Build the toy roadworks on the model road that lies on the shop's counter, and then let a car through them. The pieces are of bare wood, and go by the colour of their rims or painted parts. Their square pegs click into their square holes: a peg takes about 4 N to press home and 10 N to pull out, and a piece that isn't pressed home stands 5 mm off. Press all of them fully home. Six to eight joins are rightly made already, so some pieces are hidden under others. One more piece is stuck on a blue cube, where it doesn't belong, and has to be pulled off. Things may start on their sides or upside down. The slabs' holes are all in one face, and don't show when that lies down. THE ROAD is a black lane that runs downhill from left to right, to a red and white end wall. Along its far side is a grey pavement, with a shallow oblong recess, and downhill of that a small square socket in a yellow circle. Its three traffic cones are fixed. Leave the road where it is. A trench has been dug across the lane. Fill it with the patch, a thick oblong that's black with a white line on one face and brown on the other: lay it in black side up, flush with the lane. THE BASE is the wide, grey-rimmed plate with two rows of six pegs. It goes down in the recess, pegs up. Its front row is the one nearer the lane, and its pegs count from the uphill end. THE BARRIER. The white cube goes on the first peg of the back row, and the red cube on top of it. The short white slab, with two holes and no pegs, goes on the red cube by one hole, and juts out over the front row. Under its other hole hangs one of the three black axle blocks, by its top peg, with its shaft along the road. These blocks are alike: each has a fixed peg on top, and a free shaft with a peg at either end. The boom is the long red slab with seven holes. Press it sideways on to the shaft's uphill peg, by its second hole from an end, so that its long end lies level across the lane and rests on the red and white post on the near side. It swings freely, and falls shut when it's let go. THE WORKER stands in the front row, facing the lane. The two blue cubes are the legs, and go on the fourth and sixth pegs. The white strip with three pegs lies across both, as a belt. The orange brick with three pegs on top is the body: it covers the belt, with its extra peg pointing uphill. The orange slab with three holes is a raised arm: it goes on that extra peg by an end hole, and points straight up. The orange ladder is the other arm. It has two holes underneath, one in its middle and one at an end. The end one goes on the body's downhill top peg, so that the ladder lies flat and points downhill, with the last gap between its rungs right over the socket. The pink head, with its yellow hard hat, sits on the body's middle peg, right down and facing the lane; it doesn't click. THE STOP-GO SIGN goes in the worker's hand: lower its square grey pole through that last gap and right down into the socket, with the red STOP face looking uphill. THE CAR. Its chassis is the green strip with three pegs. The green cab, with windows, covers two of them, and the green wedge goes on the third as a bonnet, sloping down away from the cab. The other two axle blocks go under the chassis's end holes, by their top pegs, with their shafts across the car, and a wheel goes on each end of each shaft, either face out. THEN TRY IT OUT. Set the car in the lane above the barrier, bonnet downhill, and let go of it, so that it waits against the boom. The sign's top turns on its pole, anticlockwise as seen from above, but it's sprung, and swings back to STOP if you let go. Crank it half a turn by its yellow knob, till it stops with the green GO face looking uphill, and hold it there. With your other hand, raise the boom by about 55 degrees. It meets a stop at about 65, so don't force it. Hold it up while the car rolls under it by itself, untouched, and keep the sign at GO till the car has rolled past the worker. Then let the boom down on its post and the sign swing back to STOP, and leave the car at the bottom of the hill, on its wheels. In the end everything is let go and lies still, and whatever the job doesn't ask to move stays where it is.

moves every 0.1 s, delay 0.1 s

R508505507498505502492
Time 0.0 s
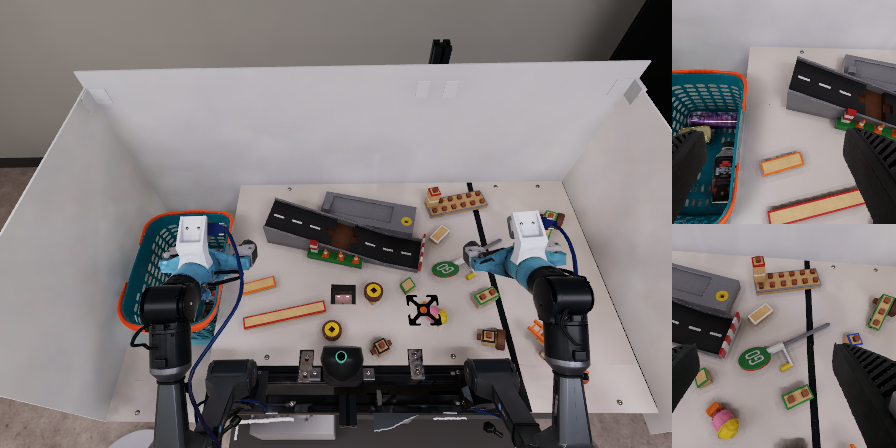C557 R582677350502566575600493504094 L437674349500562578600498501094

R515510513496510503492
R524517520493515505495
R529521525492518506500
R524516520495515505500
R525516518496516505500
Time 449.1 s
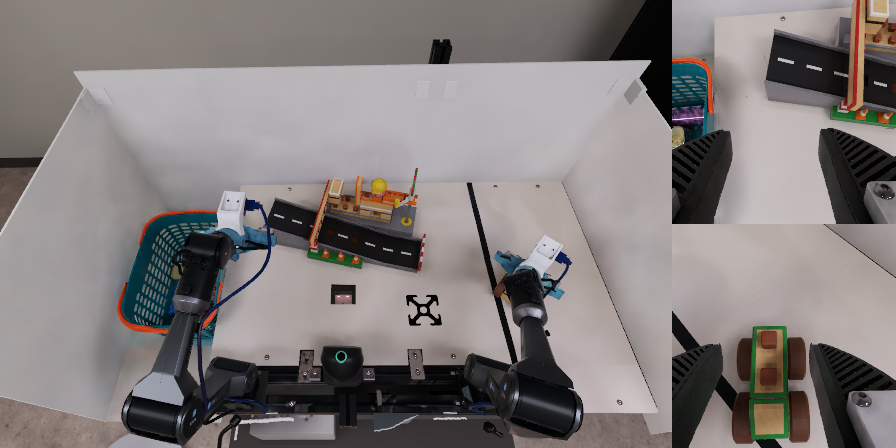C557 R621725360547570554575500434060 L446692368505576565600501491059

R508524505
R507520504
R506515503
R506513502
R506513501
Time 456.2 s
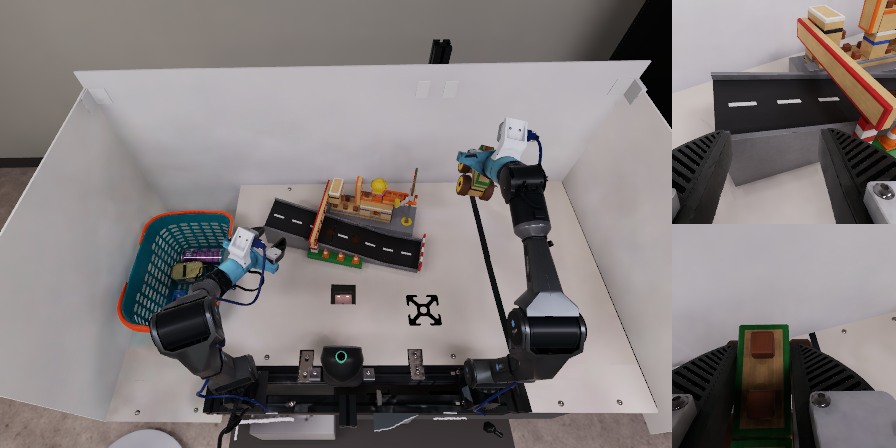C557 R583671409505558581598514484031 L452727388546535581586503450059

R464475512506486498490 L502500498
R459473513506484498490
R454473512507482498490
R452473511507482498490
R453474509507482498490
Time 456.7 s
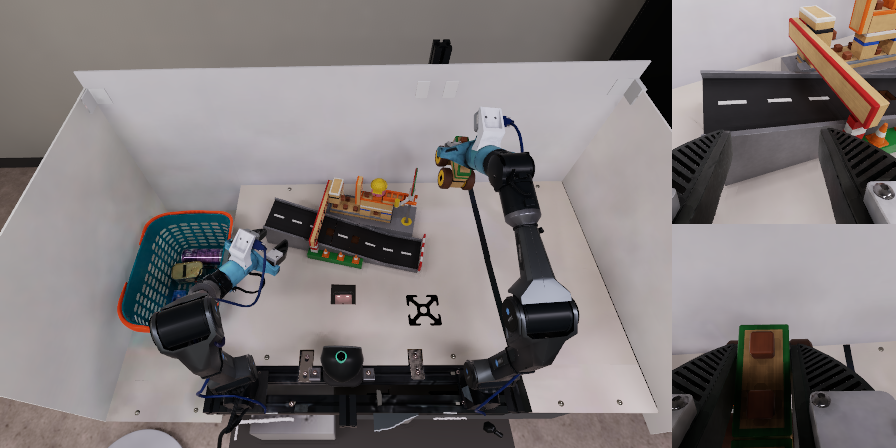C557 R569668414491558581599511503031 L453727387548534581586501449059

R453476508507482498490
R453476507508482498490
R454477506508483498490
R453478504508483498490
R452478503508482499490
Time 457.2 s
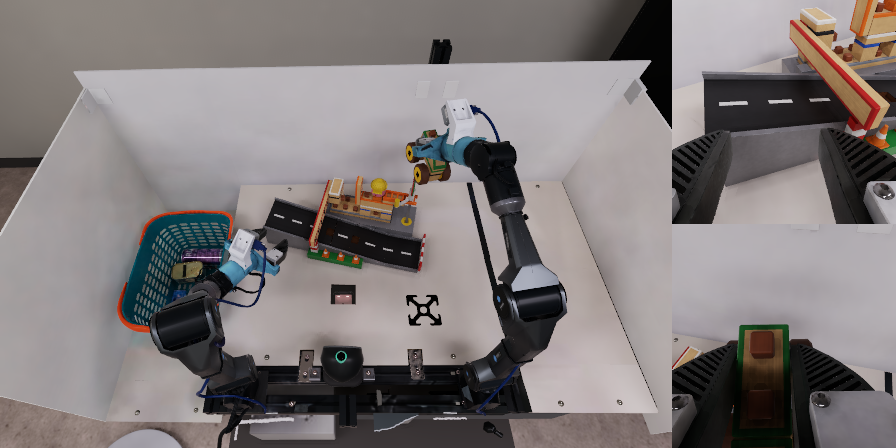C557 R551667417473557578596508527031 L453727387548534581586501449059

R454479502508483499490
R453480501508482499490
R452481499509482499490
R453482498509483500490
R452483497509483500490
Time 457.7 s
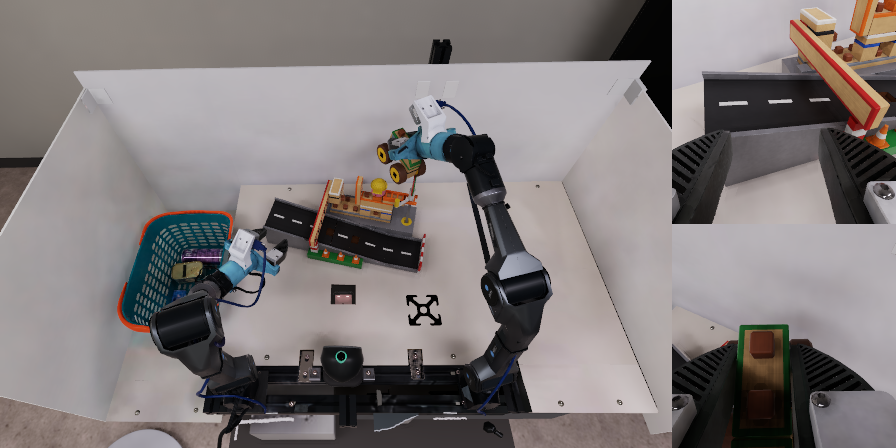C557 R532667418457556571587504549031 L453727387548534581586501449059

R452483497509483501490
R453484496509483501490
R453486495508483501490
R453488493508483501490
R452489492509483501490
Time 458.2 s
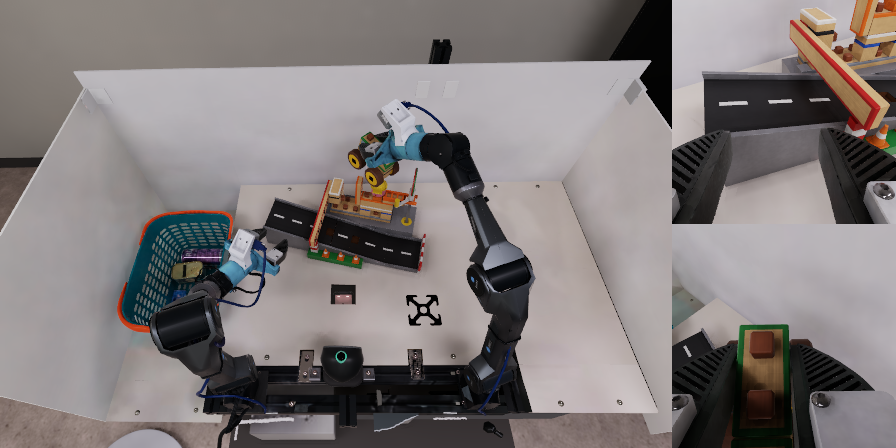C557 R514670418443555561573501568031 L453727387548534581586501449059

R466486493508488502490
R467487493508489502490
R464489493508488503490
R459491492508486503490
R467488494507489503490
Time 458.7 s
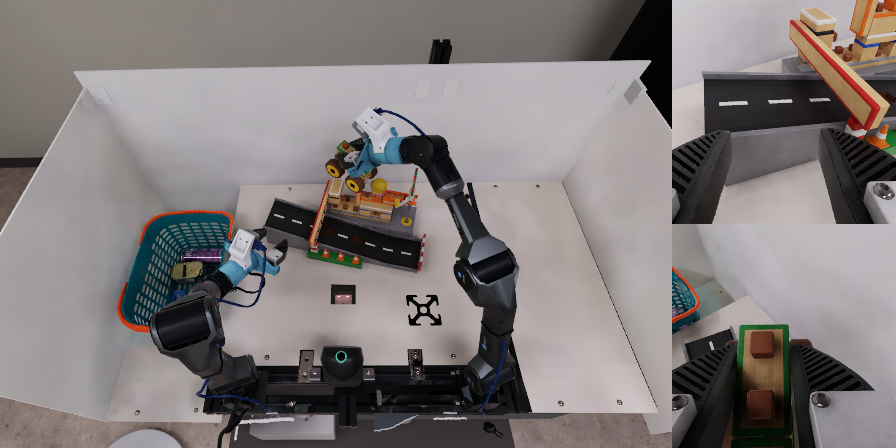C557 R499675415433555551559498580031 L453727387548534581586501449059

R467491493507489503490
R466494492507489503490
R461497491507487504490
R469493493507490504490
R469495493506491504490
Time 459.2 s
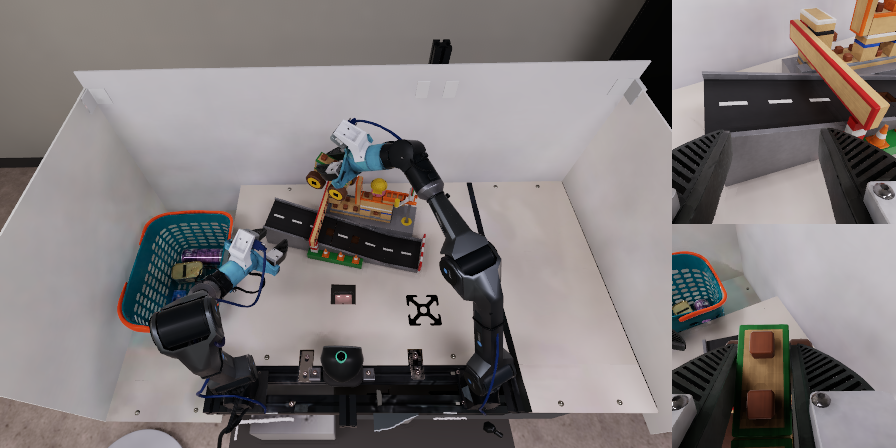C557 R486683413426555540545496589031 L453727387548534581586501449059

R469497494506492505490
R466500494506491505490
R473495496506493505490
R474499497505494505490
R474502498505495505490
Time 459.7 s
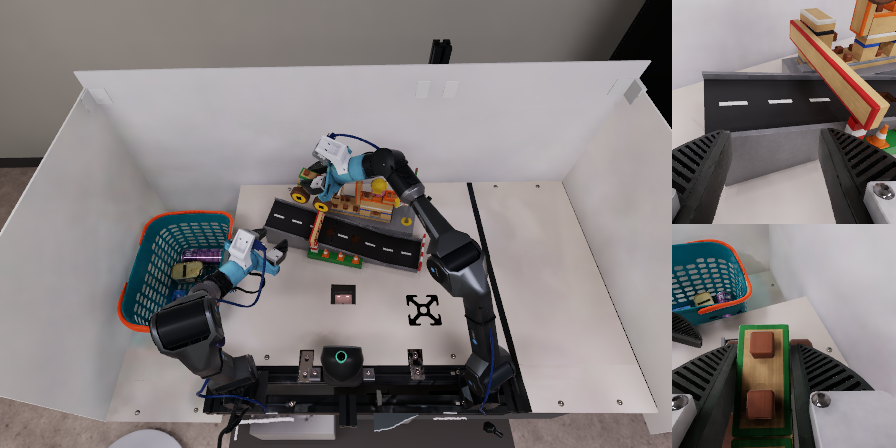C557 R475693409422556529533497594031 L453727387548534581586501449059

R472506498505494505490
R478500499505496505490
R480505499503497504490
R481508500502498504490
R482509501502498504490
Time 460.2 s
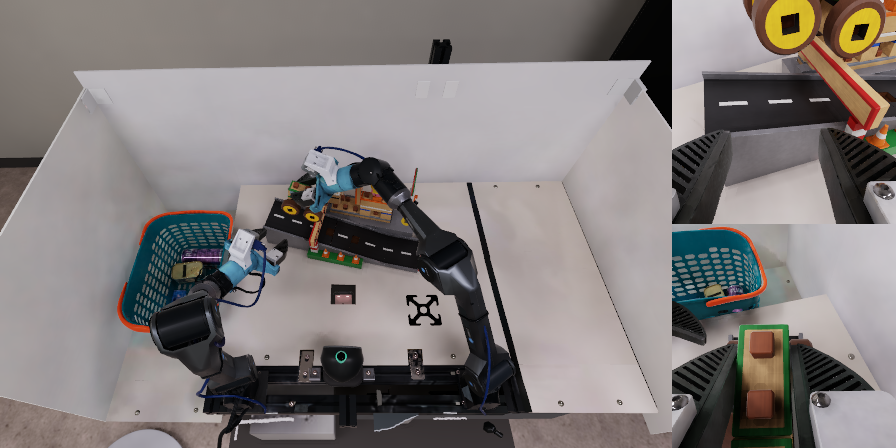C557 R467704408420556523526498597031 L453727387548534581586501449059

R485504501502499504490
R488501501502499503490
R491503501
R492505502
R493504501501500502490
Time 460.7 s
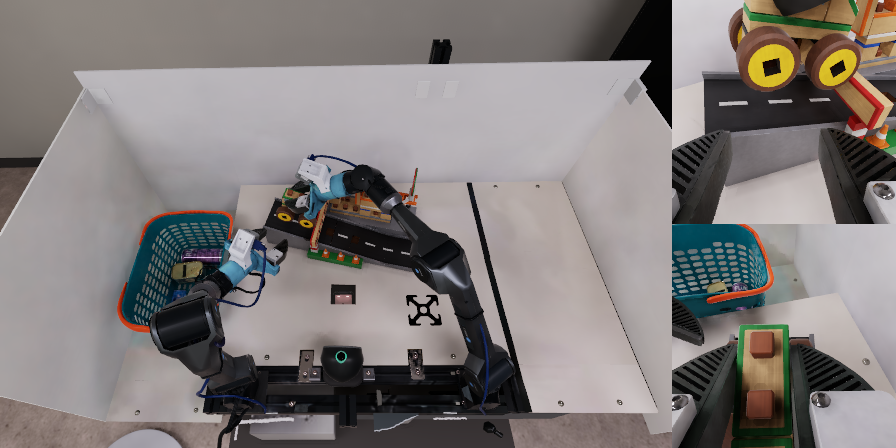C557 R463710407419555520523498597031 L453727387548534581586501449059

R495503501
R496500501499501502490
R497496502
R496493502501501503490
R496492502501501503490
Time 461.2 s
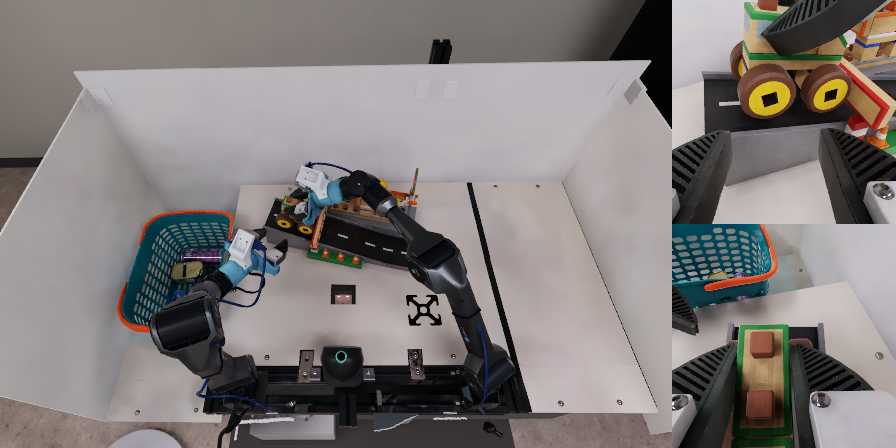C557 R461717407420557518522500598031 L453727387548534581586501449059

R496491502501501503490
R497489502502501503490
R497485501502501503490
R497483501502501503490
R497483501502501503490
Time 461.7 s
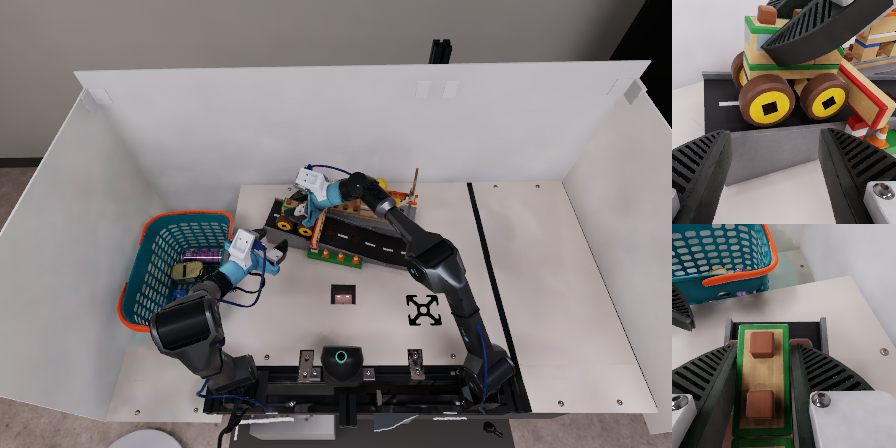C557 R461720407420558518522501598031 L453727387548534581586501449059

R497483501503501503490
R498484502503501503490
R498485502503501503490
R499486502502501503490
R499488501
R500493501
R500497501
hold
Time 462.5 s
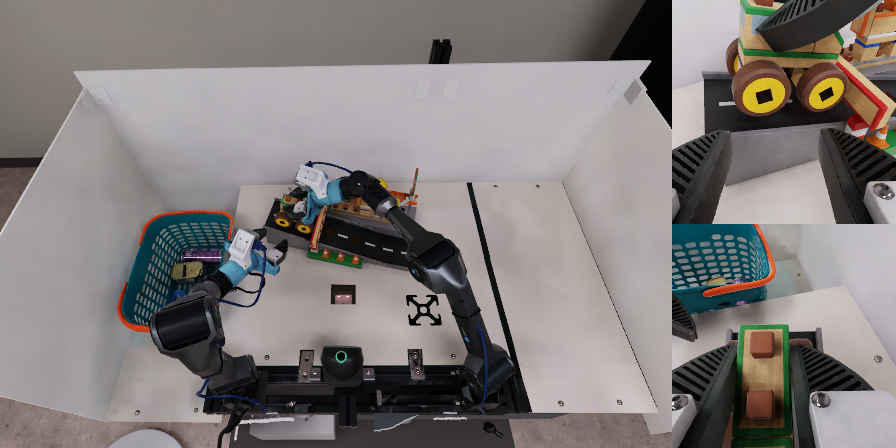C557 R461716407419555519523500597031 L453727387548534581586501449059

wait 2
R499503500
R498505501
R498508501
R498511501
R498511501
R498515500
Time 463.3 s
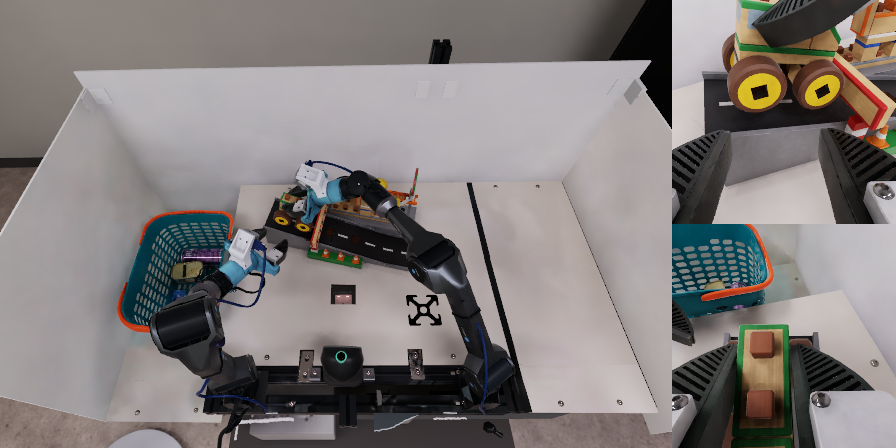C557 R460715408418554520524499597031 L453727387548534581586501449059

R498518500
R498517499
R499517499
R499515498
R499513498
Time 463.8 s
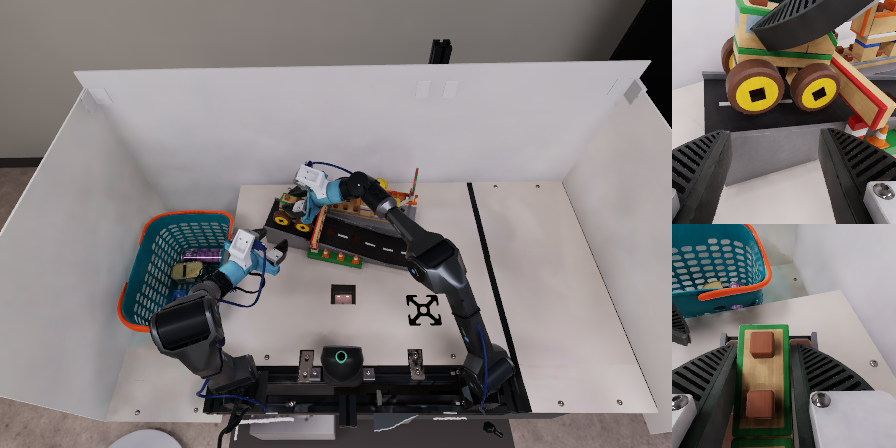C557 R460717409418554521524499597031 L453727387548534581586501449059

R499513498
R499513498
R499511498
R499508499
R500503499
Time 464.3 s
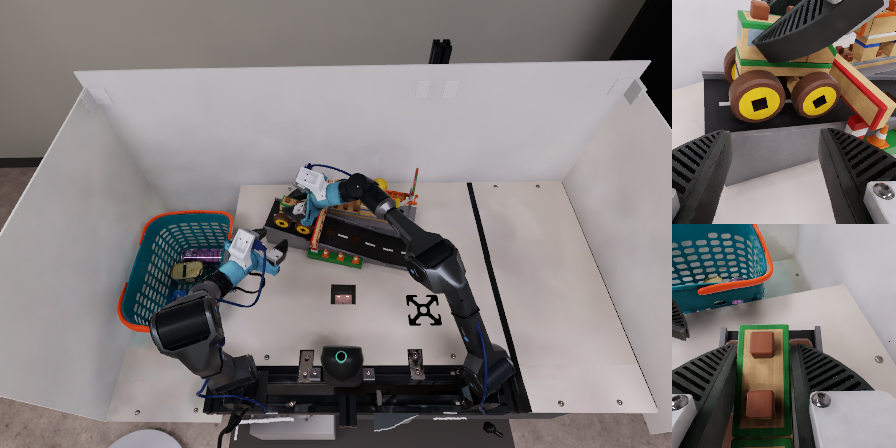C557 R460719408419555520524500597031 L453727387548534581586501449059

R500501500
hold
R500501500500500499519
R500501500500500500519
R500500500500500500516
hold
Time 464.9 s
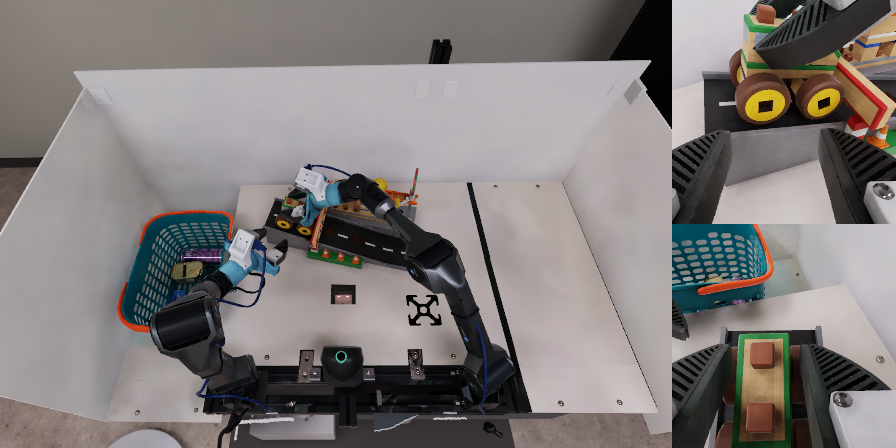C557 R460719408419554520524500597048 L453727387548534581586501449059

R501502499
R501502499
hold
hold
hold
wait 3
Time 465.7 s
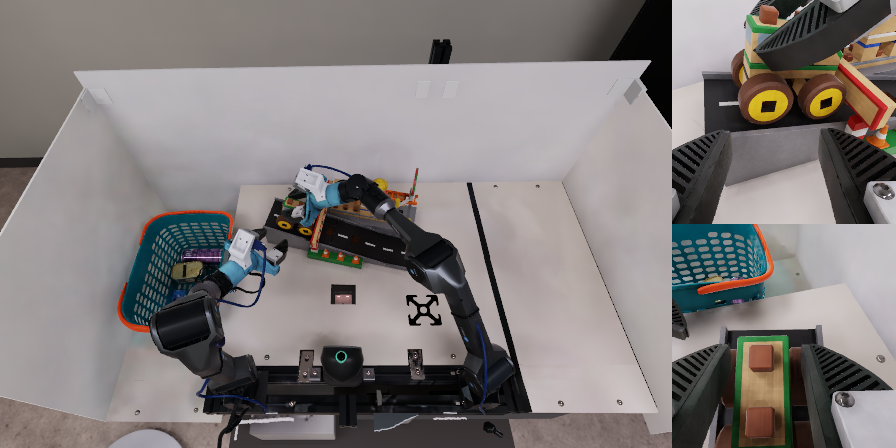C557 R460720408419555520524500597048 L453727387548534581586501449059

hold
hold
R505490499 L499500500500500500474
R509481498 L500500500500500500474
R515470496 L505494504502500499485
R519463495 L511489507505499498500
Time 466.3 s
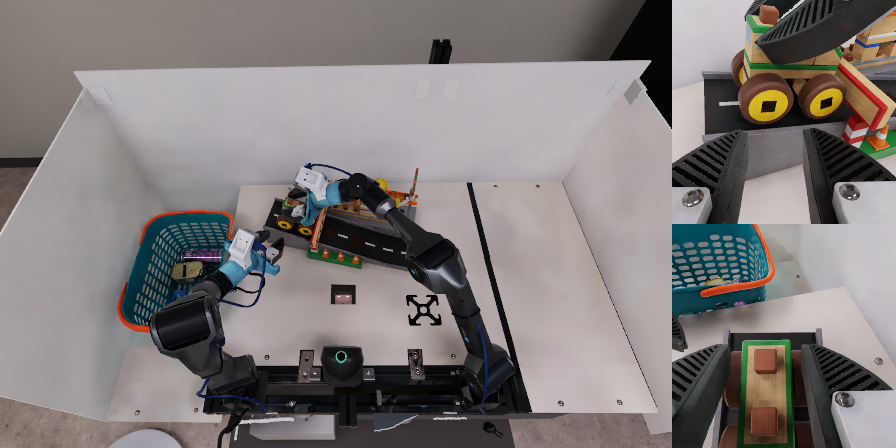C557 R460717407418554520523499597048 L453727387548534581586501449035

R519469497 L511488508505499498500
R509474504500507504500 L516480511509497498500
R498478509501512508500 L521474513511495497500
R494485511501512509500 L518475512511495498500
R491480512502515511500 L518471510511491498500
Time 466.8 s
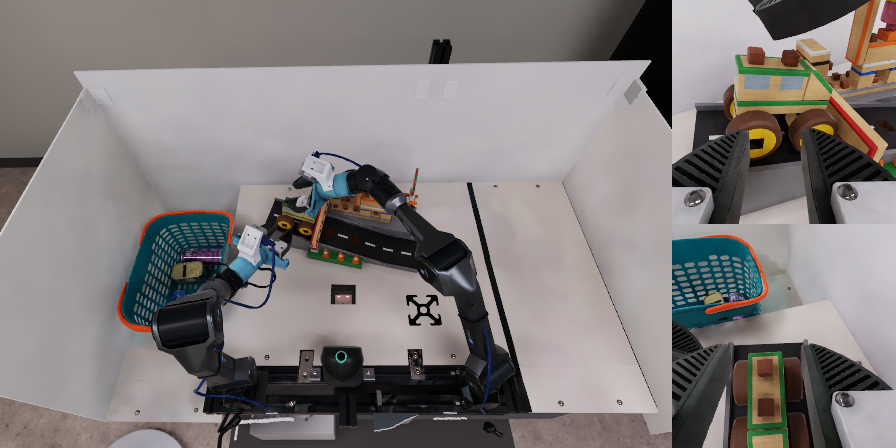C557 R464705409418550528531499595048 L461720391546522586588504452034

R491475511503516513500 L521467509512488498500
R496468513504519515500 L523470503510486497500
R500464514505521516500 L520477498506485497500
R508464515505522515500 L517492488499486497500
R513465514506522513500 L517504481494487497500
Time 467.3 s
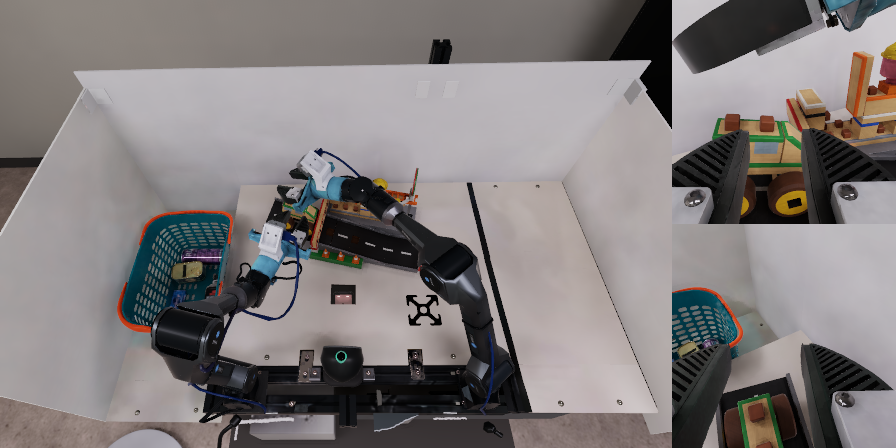C557 R462695413420533550554501584048 L471710392532511594594505467034

R518470512505521511500 L514518475490489499500
R521474510505520509500 L512527473488492500500
R519481508504516507500 L508526476490494500500
R524484507503518507500 L507525481492497500500
R530484506502520507500 L506525485495498500500
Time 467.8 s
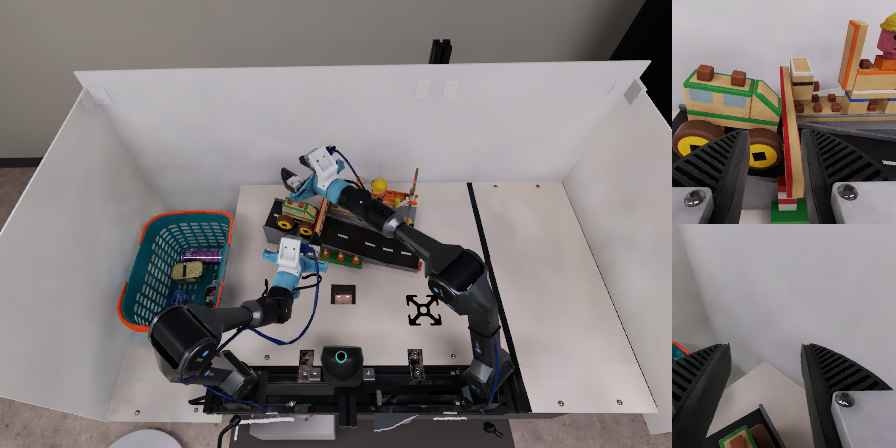C557 R468686417432521570572503569048 L476718383522522595597501477034

R538487504502523507500 L504517491
R544488502502525506500 L502508496
R547493499501524504500
R548497497501523503500 L502498500
R536500497500517502500 L502499499
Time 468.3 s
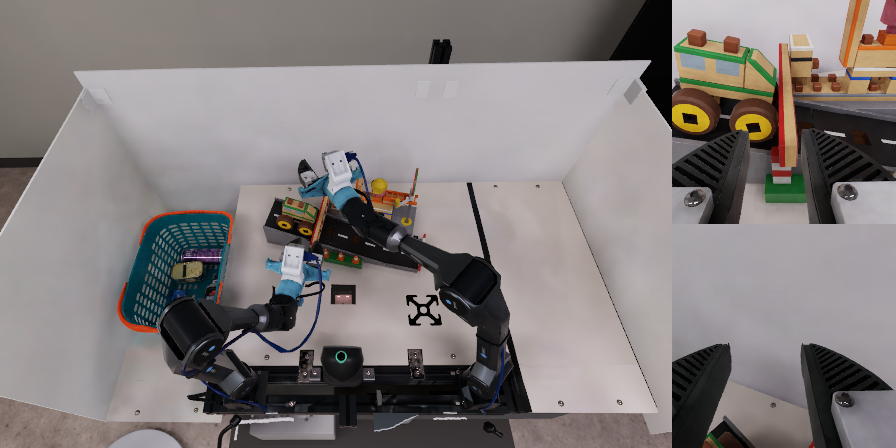C557 R484682417456515588590508544048 L477723380520526594598502479034

R535503495500516501500 L503499499
R537506492499517501500 L502499499
R535506492499516500500
R537508491499516500500
R538510489499516499500
